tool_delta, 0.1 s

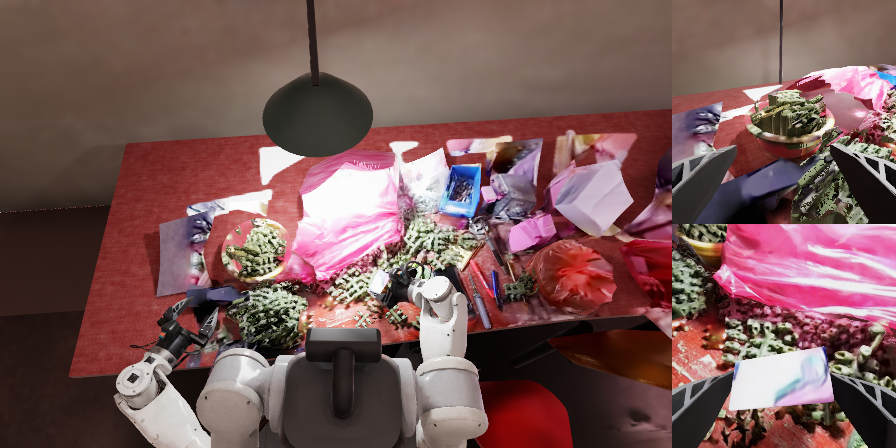R 125 1151 437, -56 70 44, 62 0 79, 78. L -395 1085 347, 40 27 88, 91 0 -41, 80. Camera 1258, -1 87 49, 100 1 0

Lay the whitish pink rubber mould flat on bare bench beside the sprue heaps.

R501437521516495482487
